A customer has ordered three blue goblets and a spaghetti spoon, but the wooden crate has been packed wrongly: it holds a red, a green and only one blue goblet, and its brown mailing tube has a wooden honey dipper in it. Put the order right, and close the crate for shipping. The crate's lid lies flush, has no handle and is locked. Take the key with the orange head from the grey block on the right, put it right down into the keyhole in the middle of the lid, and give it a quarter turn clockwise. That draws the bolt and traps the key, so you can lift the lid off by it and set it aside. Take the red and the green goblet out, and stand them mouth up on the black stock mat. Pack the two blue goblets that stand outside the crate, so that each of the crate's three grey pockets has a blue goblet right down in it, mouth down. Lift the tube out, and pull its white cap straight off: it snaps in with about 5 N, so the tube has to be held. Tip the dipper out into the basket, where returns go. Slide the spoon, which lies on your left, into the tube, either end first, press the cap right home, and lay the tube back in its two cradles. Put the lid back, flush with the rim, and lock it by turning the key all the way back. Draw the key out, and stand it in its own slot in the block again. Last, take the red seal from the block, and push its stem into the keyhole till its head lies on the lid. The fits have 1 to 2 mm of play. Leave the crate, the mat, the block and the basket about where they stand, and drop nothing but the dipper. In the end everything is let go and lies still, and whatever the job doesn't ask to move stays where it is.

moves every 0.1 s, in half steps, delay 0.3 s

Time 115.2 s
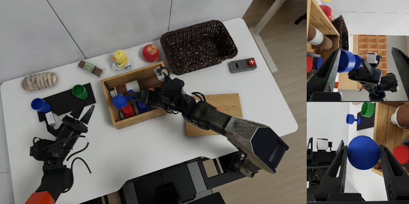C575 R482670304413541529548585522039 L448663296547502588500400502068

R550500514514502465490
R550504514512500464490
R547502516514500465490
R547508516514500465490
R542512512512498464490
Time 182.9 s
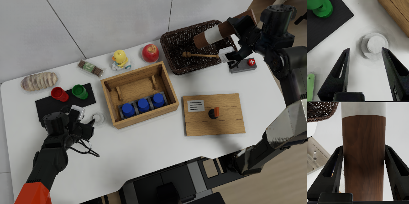C575 R562647354470557576442425533049 L433700291516581557595503468035

R450504460491494522490 L447500508482500509500
R450502460491494522490 L449506500479502508500
R445504457489496528490 L444506492474504508500
R450504460491494522490 L449504496479502506500
R450504458491494520490 L451502490480504504500
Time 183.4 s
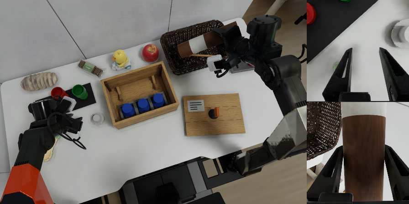C575 R550649346457556570457418539049 L422702291510591540593505464035

R445502457489496526490 L448502479475506505500
R450504458491494522490 L453500482480502504500
R450506458491494522490 L468502489487502502500
R445506457489494528490 L478500491489502501500
R452504459491494522490 L482498492492500499500
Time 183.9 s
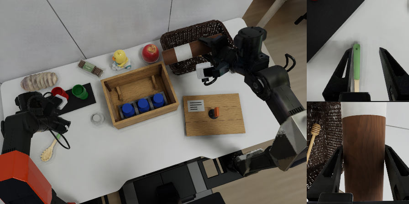C575 R537652338443553563473416546049 L410703287508598520591501459035

R452506459489494522490 L488498498
R445506457489494528490 L494498500
R452506459491494522490
R453510457489494520490
R443506456489494526490
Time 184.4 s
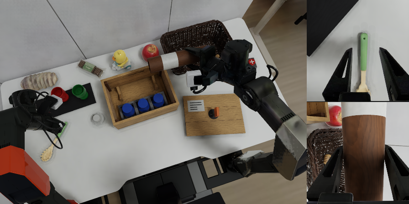C575 R524654330431544557491416554049 L407703285508599515591499458035

R452506459491494522490
R452512459489494522490
R446510459487496525490
R454512462489494520490
R452514461489494520490
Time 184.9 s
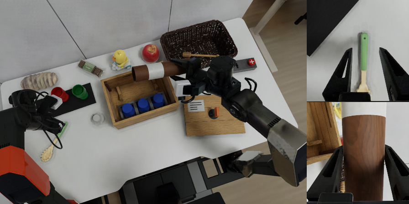C575 R512656321421535551505422562049 L407703285508599515591499458035

R444514458487496525490
R451516463489494520490
R449526462488494517490
R450520467487496521490
R452522465488494517490
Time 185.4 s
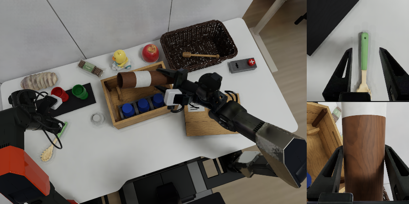C575 R499657312413522545518430569049 L407703285508599515591499458035

R464532475492496510490
R473532485496498505490
R478532489
R482526492496498501490
R485518493
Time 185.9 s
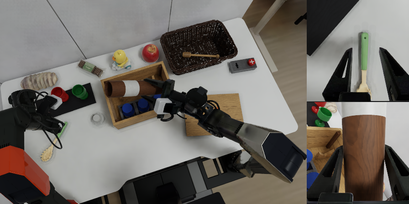C575 R490661306410512542526438574049 L407703285508599515591499458035

R491514495
R493514496
R492514498
R492516498
R492518498
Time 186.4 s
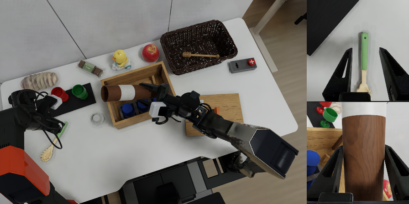C575 R487665305410512541526439575049 L407703285508599515591499458035

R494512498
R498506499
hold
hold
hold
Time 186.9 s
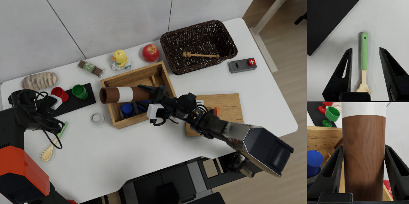C575 R485668304410513541525439575049 L407703285508599515591499458035

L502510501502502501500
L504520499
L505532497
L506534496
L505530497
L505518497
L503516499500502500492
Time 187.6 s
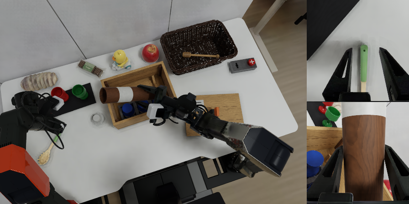C575 R485668304410513541526439575049 L407708286508598516591499458035

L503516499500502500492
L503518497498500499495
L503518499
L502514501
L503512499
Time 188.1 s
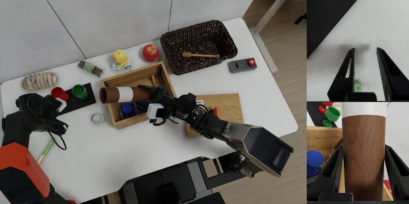C575 R485668304410513541526439575049 L407712285508599515590499457027

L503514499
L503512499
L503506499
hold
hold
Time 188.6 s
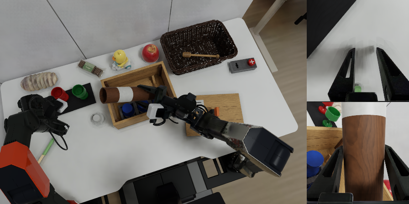C575 R485668304410513541526439575049 L407715285508599515590499457027

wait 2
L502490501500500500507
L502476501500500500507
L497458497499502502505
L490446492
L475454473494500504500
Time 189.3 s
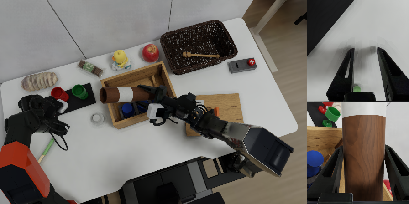C575 R485668304410513541526439575049 L407714285508599514590499457033

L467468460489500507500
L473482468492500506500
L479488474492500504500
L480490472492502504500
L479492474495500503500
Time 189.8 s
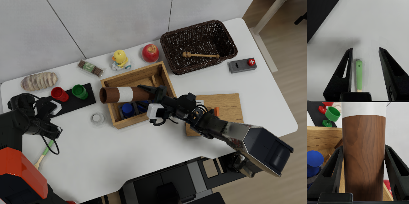C575 R485668304410513541526439575049 L402706278505600508590499456034

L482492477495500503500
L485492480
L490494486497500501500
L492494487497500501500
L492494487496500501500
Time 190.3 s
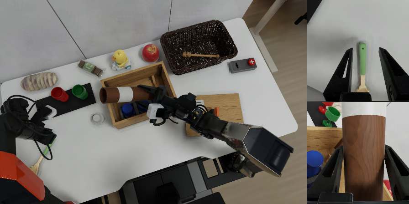C575 R485668304410513541526439575049 L398704273502600502589499455034

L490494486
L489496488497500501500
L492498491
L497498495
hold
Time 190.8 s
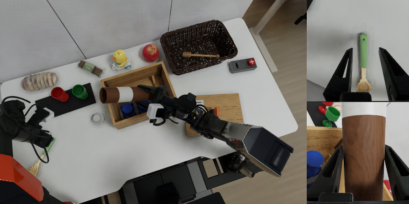C575 R485668304410513541526439575049 L396704270501600500589499455034

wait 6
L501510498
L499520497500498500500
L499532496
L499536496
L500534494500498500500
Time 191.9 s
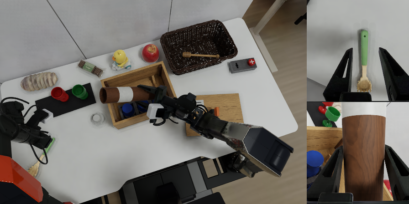C575 R485668304410513541526439575049 L396705269501600500589499455034

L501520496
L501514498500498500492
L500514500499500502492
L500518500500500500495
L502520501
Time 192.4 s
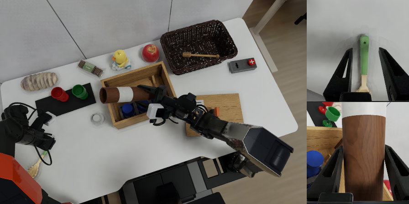C575 R485668304410513541526439575049 L396711268501600500590499455031

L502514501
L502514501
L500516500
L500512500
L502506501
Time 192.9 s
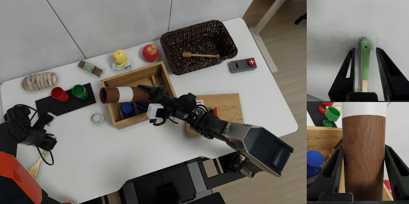C575 R485668304410513541526439575049 L395714268500600500590500455027

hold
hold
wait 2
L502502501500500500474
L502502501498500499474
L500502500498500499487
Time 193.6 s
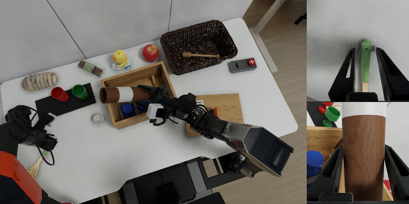C575 R485668304410513541526439575049 L395715268500600500590500456026

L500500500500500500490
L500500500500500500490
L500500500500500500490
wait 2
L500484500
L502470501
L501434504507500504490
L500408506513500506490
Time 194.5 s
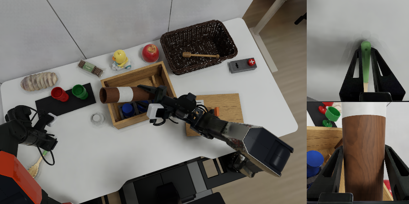C575 R485668304410513541526439575049 L396714268500600499590499456011

L501404517519492513490
L500416525520484517490
L505436531520478517490
L506448538523474518490
L510452539524474516490
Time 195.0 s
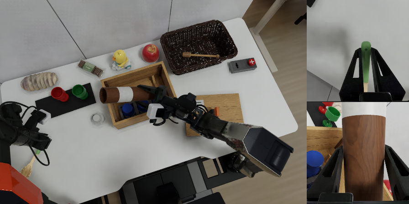C575 R485668304410513541526439575049 L396697270494599508592509462011

L513450538525474514490
L513444536529474514490
L515444537530476510490
L517444533531476508490
L517444531531476508490
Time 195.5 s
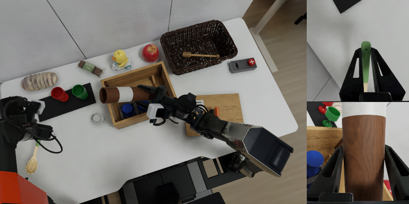C575 R485668304410513541526439575049 L397686279477595522596525491011

L520442528532476506490
L521440526533478502490
L522440524534478500490
L522440522534478500490
L525438521534480499490
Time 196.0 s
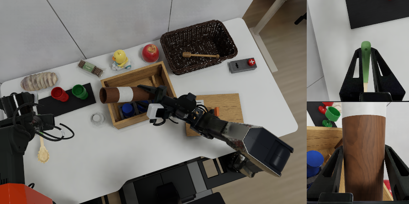C575 R485668304410513541526439575049 L401674286466586538594528521011

L526438517535480497490
L525438514535480495490
L527438513535482495490
L526438511536484493490
L527438509537484491490
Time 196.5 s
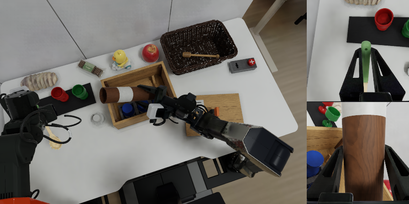C575 R485668304410513541526439575049 L407661291458574552587515548011

L526436504535484488490
L528438503535486488490
L527438501536486487490
L528438499536486487490
L527438496535486484490
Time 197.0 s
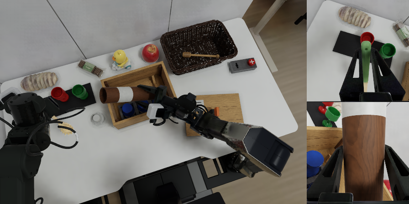C575 R485668304410513541526439575049 L412647293455561565577491563011

L527440494535488482490
L524440491535490482490
L525440489535490482490
L525440487535490482490
L525442487533492482490
